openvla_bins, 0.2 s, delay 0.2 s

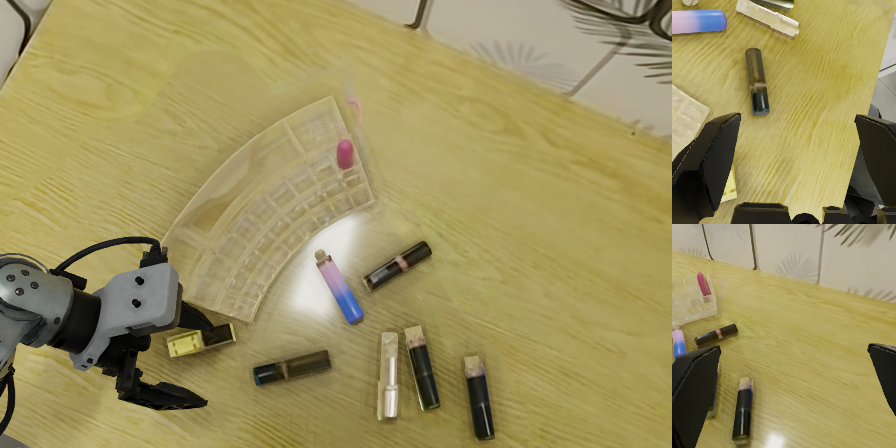R 221 201 536, -10 -90 43, 99 -8 7, 82. L -123 125 612, 75 40 53, 2 78 -62, 68. Camera 746, -1 -17 -99

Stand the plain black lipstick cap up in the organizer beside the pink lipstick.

128 128 128 128 128 128 255 147 130 136 133 104 144 135
